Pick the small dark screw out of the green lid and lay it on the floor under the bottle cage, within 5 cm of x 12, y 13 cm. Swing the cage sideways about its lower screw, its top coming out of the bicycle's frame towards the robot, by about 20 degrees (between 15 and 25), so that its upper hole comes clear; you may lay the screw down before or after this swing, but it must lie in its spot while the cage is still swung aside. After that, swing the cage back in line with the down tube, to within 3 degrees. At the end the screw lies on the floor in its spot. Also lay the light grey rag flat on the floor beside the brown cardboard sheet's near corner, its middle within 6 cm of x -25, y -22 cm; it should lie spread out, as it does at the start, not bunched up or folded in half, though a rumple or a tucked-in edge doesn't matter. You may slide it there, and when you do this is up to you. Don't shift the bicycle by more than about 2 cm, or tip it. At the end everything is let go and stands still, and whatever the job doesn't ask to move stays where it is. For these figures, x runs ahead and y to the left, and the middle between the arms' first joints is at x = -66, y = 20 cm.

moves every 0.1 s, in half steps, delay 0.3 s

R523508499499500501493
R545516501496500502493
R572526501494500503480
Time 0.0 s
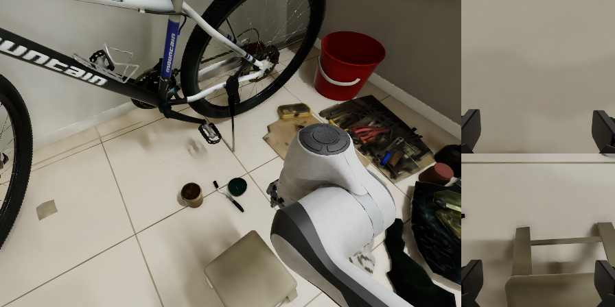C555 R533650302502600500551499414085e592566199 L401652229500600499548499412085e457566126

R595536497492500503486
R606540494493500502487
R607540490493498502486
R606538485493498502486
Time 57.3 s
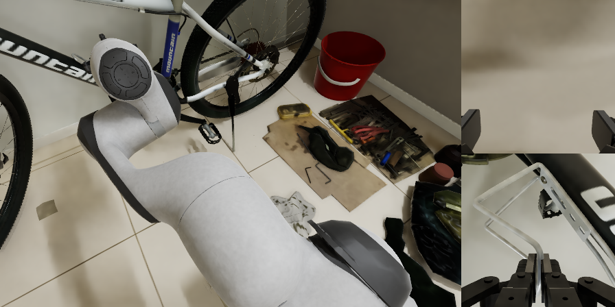C555 R423587388454541579415506448004e522580252 L401652229500600499548499412085e457566126

R507506501499500499516
R515512508499502499505
R517514511
R517514511
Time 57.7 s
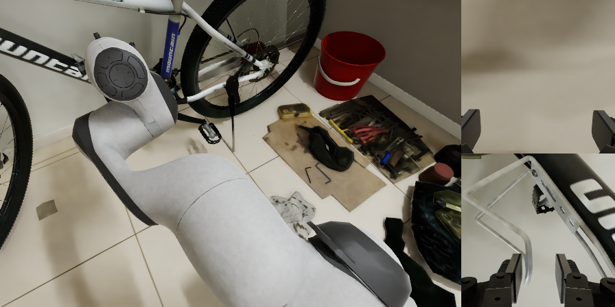C555 R421585386453540578416505446032e522580251 L401652229500600499548499412085e457566126

R513514506
R509512502
R504506498
hold
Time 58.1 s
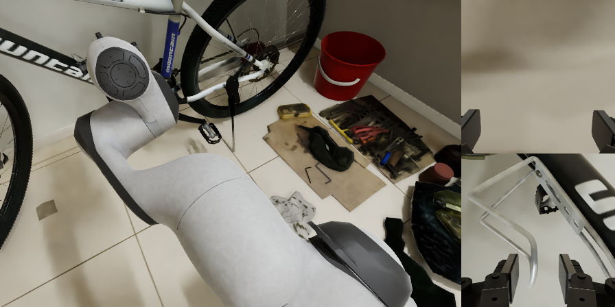C555 R423586387454540579415506447032e522580252 L401652229500600499548499412085e457566126

R498496496
R505490483
R512486473
R523478454500498500505
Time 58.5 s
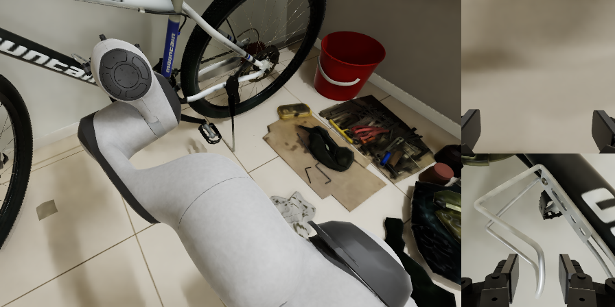C555 R423587387454541579415506448032e522580251 L401652229500600499548499412085e457566126

R531476442500498497505
R530482449
R529490451499498499510
R526498456500498500510
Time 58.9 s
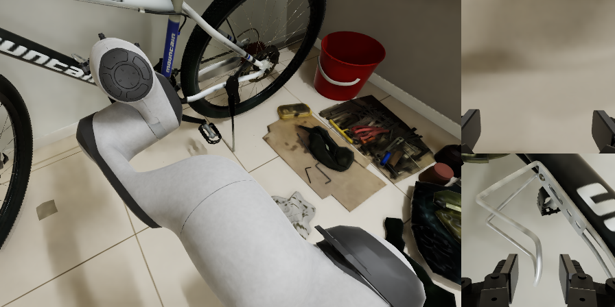C555 R425583383454540579415506447037e524577248 L401652229500600499548499412085e457566126

R524500462500498500509
R520500467
R514498472
R513496477501498499508
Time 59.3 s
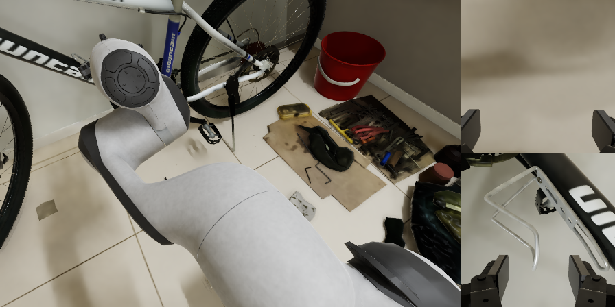C555 R429582376453541578416505446047e529572242 L401652229500600499548499412085e457566126

R512494478503498500508
R510492480503498500507
R510492480
R510490480
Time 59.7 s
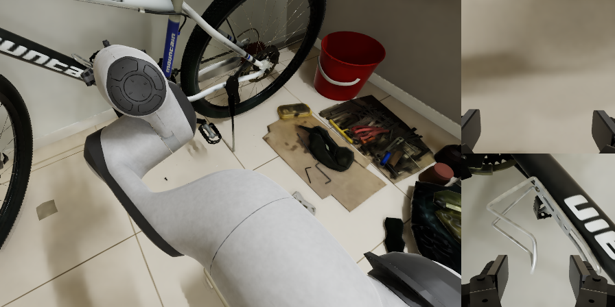C555 R431583373452542577416505445055e532570239 L401652229500600499548499412085e457566126

R508490485
R505488491
R504488496
R501488499
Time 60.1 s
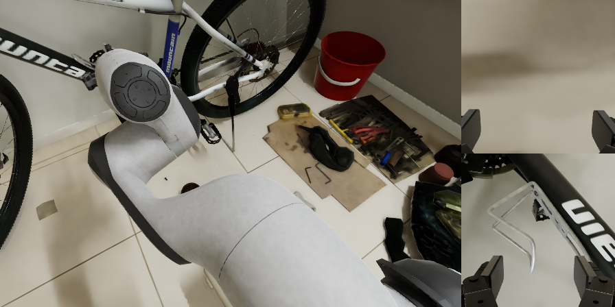C555 R432583370452542577417505445055e534569238 L401652229500600499548499412085e457566126

R501486499
R501486499
R501488499
R501492499
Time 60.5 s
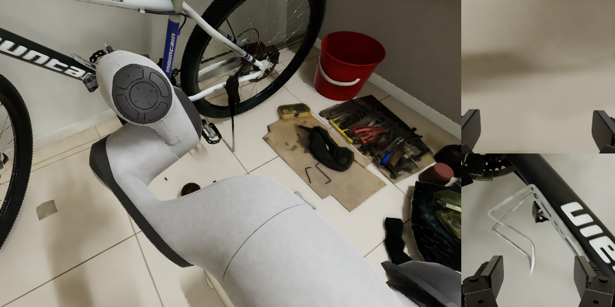C555 R432583370452542577417505445055e534568237 L401652229500600499548499412085e457566126

R501496499
hold
hold
hold
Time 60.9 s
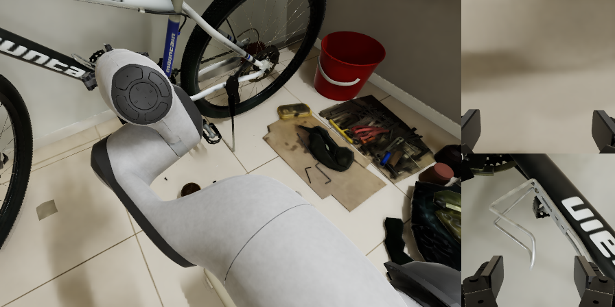C555 R432581370452541577417506445055e535568237 L401652229500600499548499412085e457566126

hold
hold
hold
hold
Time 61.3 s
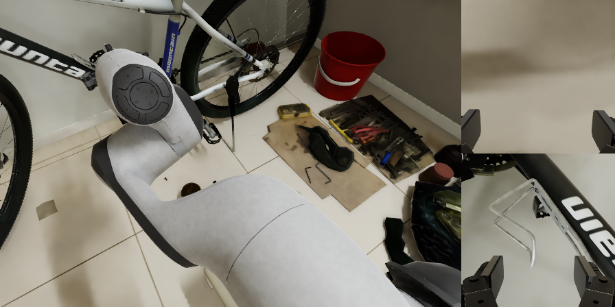C555 R432582370452541577417506445055e535568237 L401652229500600499548499412085e457566126

hold
hold
hold
hold
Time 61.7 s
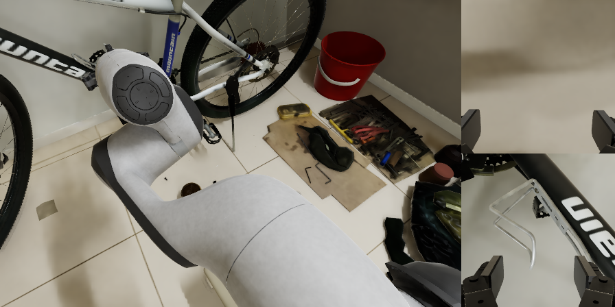C555 R432582370452541577417506445055e535568237 L401652229500600499548499412085e457566126

hold
hold
hold
hold
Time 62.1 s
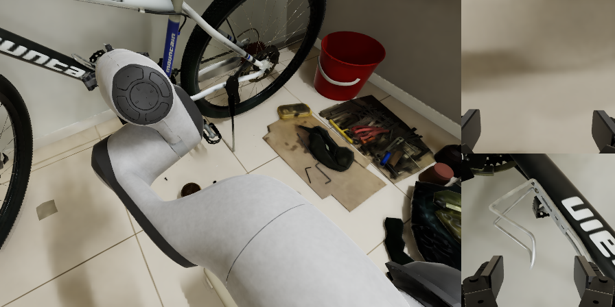C555 R432582370452541577417506445055e535568237 L401652229500600499548499412085e457566126

done
